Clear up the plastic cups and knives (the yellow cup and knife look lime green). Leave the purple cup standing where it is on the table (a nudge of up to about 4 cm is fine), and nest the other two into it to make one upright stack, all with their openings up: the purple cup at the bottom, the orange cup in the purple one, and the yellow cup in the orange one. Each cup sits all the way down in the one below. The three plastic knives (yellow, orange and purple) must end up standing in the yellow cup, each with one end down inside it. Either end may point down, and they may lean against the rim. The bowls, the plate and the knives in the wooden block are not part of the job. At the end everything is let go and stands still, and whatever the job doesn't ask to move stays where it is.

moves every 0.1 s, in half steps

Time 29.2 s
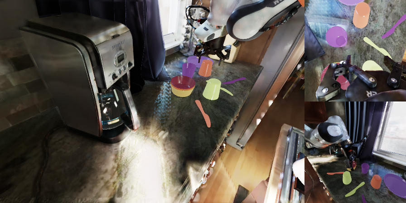C538 R570575423514592535593499464089e629461320

R516508581515518495500
R521508593516522493500
R514510572512516495500
R515514575512518495500
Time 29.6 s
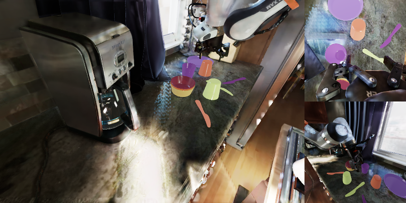C538 R573574432521589541590499456089e627463325

R516516581513518494500
R519516592514522492500
R511518573510516494500
R511522578510516494500
